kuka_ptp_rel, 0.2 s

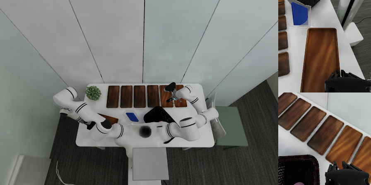R joints 26 85 -102 -107 -124 -91 184, 337 -223 148, 24 18 -95, 59 -81 -1, 17. L joints -65 -45 62 -88 145 46 13, 119 401 130, -10 -33 -94, -96 27 1, 6. Camera -186 23 1305, 46 1 -89, -1 -100 -2

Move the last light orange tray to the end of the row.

R: PTP_REL {A1 0.78, A2 -0.78, A3 0.45, A4 -1.18, A5 2.07, A6 -1.06, A7 -1.45}
R: GRIP(17.6)
L: PTP_REL {A1 -3.65, A2 2.33, A3 2.48, A4 -1.61, A5 1.86, A6 1.29, A7 -1.30}
L: GRIP(0.0)
